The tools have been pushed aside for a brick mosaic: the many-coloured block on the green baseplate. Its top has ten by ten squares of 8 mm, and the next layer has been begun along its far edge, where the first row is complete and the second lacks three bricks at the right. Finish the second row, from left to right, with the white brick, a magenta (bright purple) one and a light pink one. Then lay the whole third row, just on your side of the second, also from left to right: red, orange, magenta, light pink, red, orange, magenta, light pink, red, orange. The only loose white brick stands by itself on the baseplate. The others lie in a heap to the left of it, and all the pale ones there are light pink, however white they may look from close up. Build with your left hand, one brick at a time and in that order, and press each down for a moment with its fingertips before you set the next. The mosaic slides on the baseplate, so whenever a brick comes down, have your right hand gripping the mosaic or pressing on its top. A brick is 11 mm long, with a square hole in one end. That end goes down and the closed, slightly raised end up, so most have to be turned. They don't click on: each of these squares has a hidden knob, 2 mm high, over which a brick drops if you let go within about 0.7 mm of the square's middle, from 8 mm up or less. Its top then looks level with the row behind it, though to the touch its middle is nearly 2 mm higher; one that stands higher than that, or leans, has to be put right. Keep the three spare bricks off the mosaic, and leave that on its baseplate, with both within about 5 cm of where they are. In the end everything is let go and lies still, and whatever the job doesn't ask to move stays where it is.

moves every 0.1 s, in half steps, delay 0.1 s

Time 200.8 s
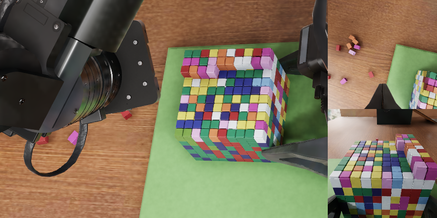C556 R457666335402514517517500598081 L427650342486587547599509513000

L498500519467474472500
L500502518467474472500
L502506518467474472500
L502508518467474471500
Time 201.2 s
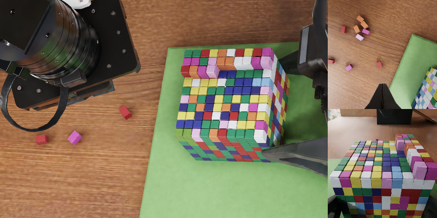C556 R457666335402514517517500598081 L424653342486596523597508524000

L504512518469474470500
L504514518469474470500
L505516515469474470500
L505518515469474470500
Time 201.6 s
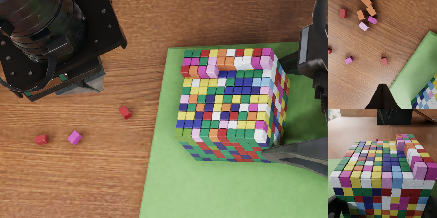C556 R457666335402514517517500598081 L421658343494600499593506535000

L506520517471474470500
L508518519473476471500
L510510518482482475500
L512506518489486478500
